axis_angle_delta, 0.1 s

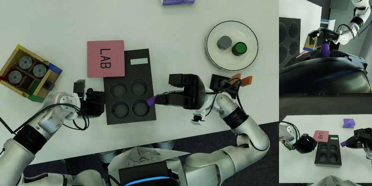R 203 -66 208, 2 98 -21, -14 21 97, 17, tips -28 74 127, -27 99 122, -56 44 53. L 282 134 115, 84 -1 -54, -53 -17 -83, 35, tips 25 61 122, 30 108 124, 53 41 49. Camera 154 -9 780, 12 -2 -99, -16 -99 0

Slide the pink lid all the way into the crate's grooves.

right position: 0.0 0.0 0.0; gripper: 0.4; thumb: 0.0 0.0 0.0; index: 0.0 0.1 0.0
left position: 0.7 -0.8 -2.2; rotation: 0.78 -0.54 0.32 7.9; gripper: 4.2; thumb: 0.0 0.0 0.0; index: 0.0 0.0 0.0; middle: 0.0 0.0 0.0
